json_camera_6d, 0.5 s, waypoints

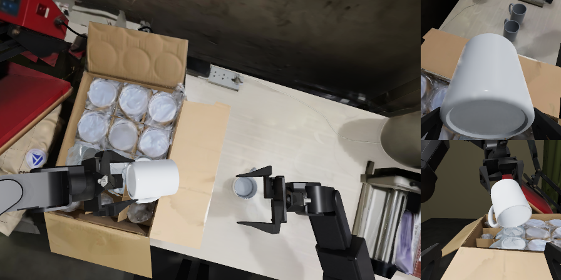R 70 132 639, -99 -3 -14, 0 -98 21, 99. L -173 89 621, 69 1 73, 11 99 -12, 81. Camera 1127, 0 -14 -99
{"right": {"position": [0.070, 0.132, 0.639], "rotation": [0.140, -0.204, -0.969, 0.001, -0.978, 0.206], "gripper": 0.099}, "left": {"position": [-0.173, 0.089, 0.621], "rotation": [0.718, -0.168, -0.675, 0.114, 0.986, -0.124], "gripper": 0.081}}

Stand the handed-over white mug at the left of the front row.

{"right": {"position": [0.040, 0.127, 0.636], "rotation": [0.155, -0.212, -0.965, -0.041, -0.977, 0.208], "gripper": 0.100}, "left": {"position": [-0.124, 0.117, 0.615], "rotation": [0.540, -0.157, -0.827, 0.060, 0.987, -0.148], "gripper": 0.068}}
